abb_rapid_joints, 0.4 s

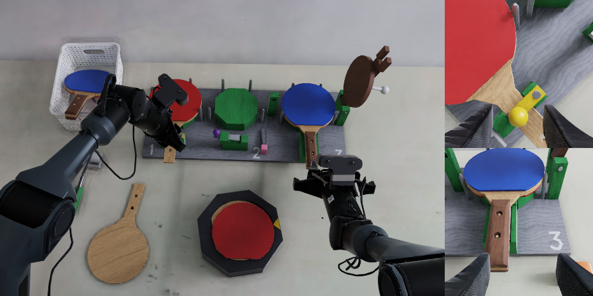R joints 10 104 -33 14 -32 -6, 409 -261 83, 83 1 -55, 0 -100 -2, 55. L joints -20 132 -106 -11 52 30, 486 94 84, 27 -24 -93, -70 -71 -2, 45. Camera -2 -50 946, 46 2 -89, 4 -100 0
T_ROB_R: MoveAbsJ [10.2,103.8,-33.1,14.1,-32.0,-5.8], vmax, fine, tool0;
T_ROB_R: g_MoveTo 54.8;
T_ROB_L: MoveAbsJ [-19.6,131.6,-105.7,-10.9,52.1,30.1], vmax, fine, tool0;
T_ROB_L: g_MoveTo 44.7;

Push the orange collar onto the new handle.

T_ROB_R: MoveAbsJ [1.6,102.7,-43.6,12.0,-4.8,-11.2], vmax, fine, tool0;
T_ROB_R: g_MoveTo 55.7;
T_ROB_L: g_MoveTo 45.9;
